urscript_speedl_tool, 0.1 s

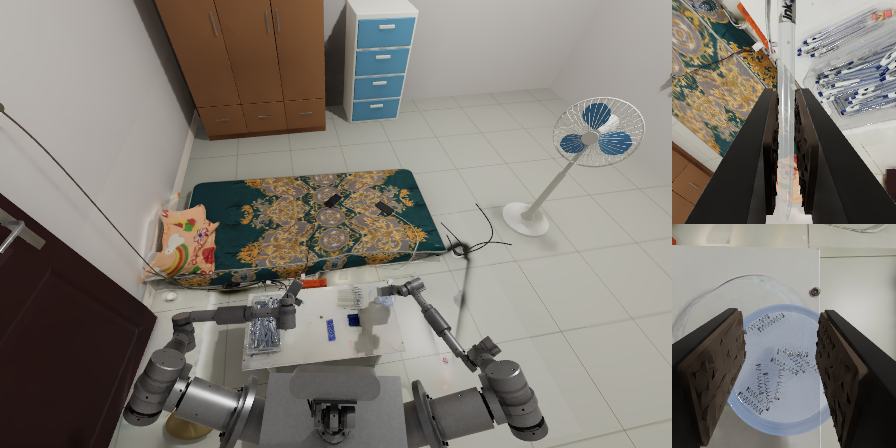R 294 1428 674, -5 90 44, 99 0 12, 33. L -186 1192 532, -11 88 46, -51 35 -79, 7. Camera 1498, 1 79 62, 100 -1 0

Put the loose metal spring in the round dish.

speedl(in_tool([0.001, 0.007, 0.002, 0.00, -0.09, -0.24]), a=5) # right
rq_move(151) # right
speedl(in_tool([0.000, 0.000, 0.000, 0.00, 0.00, 0.00]), a=5) # left
rq_move(243) # left
